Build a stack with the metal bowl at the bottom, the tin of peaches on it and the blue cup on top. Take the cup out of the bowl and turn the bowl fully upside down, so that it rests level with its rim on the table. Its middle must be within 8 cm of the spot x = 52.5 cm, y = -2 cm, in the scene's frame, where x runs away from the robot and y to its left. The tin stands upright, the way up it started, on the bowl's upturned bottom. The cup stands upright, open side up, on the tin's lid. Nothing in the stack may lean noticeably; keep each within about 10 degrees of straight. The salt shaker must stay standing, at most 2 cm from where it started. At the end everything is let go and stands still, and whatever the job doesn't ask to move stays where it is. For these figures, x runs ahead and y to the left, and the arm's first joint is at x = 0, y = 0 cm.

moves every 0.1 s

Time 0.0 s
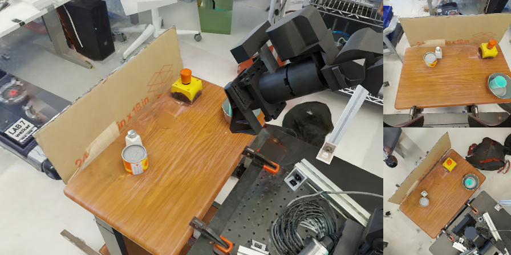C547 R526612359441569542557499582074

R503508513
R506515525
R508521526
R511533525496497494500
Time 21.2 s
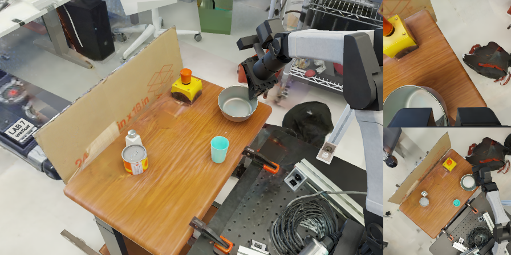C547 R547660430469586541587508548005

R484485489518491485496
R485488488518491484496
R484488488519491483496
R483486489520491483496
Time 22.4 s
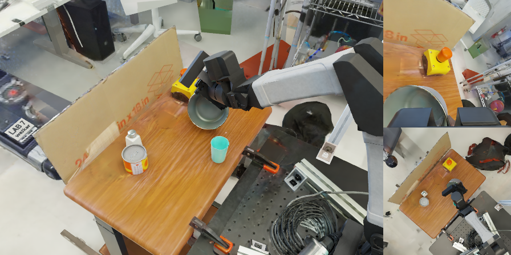C547 R520646419476550583557438554005

R483493488520493481496
R484497488519493480496
R484504487519493479496
R483513486518493477496
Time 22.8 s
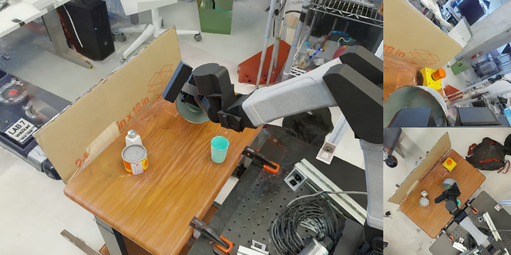C547 R510637416471528592547421539005

R483523485516493475496
R482527485516493473496
R481525485517493474496
R479524485517493474496
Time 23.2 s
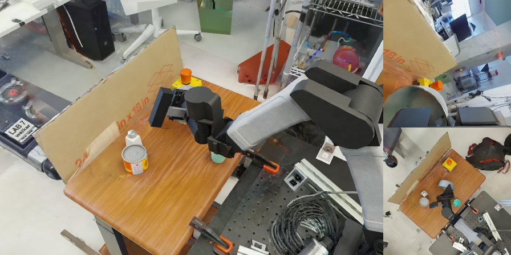C547 R503637412467513594535410525005

R479527485517493474496
R478529486517493474496
R486527490511495478496
R486527492511495480496
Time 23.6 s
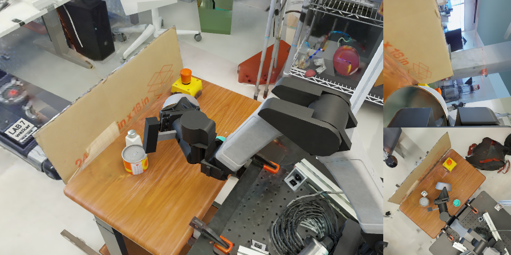C547 R496641408462501592516402508005

R485521494512495485496
R483523493511494485496
R483523494508494486496
R484519495506495490496
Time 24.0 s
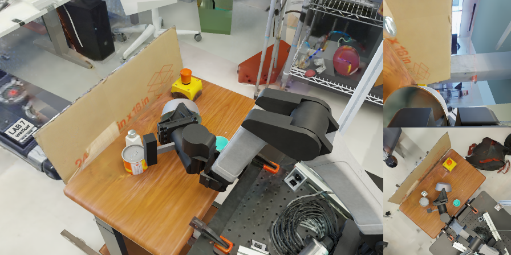C547 R494645406459496591505400498005

R486515497505496493496
R487517497503496494496
R488520497502496495496
R488521497502496495496
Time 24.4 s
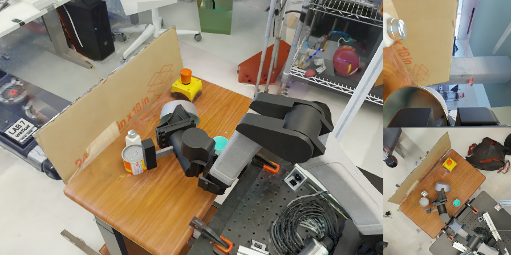C547 R493647406457494590502400494005

R488520497503496496496
R490517497502497496496
R491515497501497496496
R491512498501497497496
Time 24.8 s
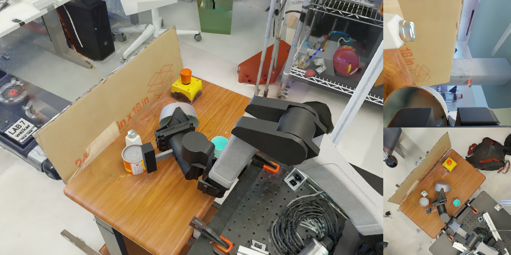C547 R492648406457493590500400493005

R491512498500497498496
R492512498500497498496
R492512498500498498496
R494511498
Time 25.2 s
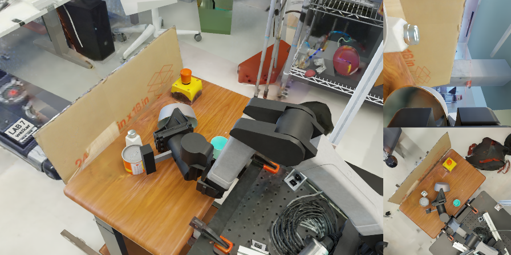C547 R490649405455493589500400492005

R496508498
R499508499
R500508499
R500508499
